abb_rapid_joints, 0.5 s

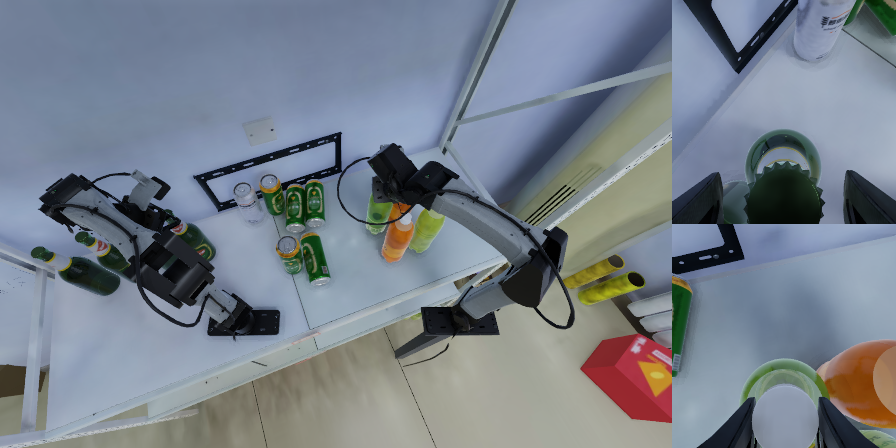R joints 46 87 85 -56 23 32, 308 -89 252, 62 7 -78, 12 -99 1, 30. L joints 57 89 91 -91 34 87, 223 477 250, 47 -30 -83, -51 -86 1, 59. Camera -171 50 929, 47 -1 -88, -1 -100 0
T_ROB_R: MoveAbsJ [45.6,86.8,84.7,-56.1,23.1,31.6], vmax, fine, tool0;
T_ROB_R: g_MoveTo 30.3;
T_ROB_L: MoveAbsJ [56.9,89.3,90.8,-90.9,34.2,87.3], vmax, fine, tool0;
T_ROB_L: g_MoveTo 58.8;

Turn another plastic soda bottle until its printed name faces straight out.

T_ROB_R: MoveAbsJ [38.5,81.1,78.8,-49.0,1.2,2.6], vmax, fine, tool0;
T_ROB_R: g_MoveTo 25.9;
T_ROB_L: MoveAbsJ [59.1,88.0,99.2,-94.2,32.7,74.5], vmax, fine, tool0;
T_ROB_L: g_MoveTo 72.2;
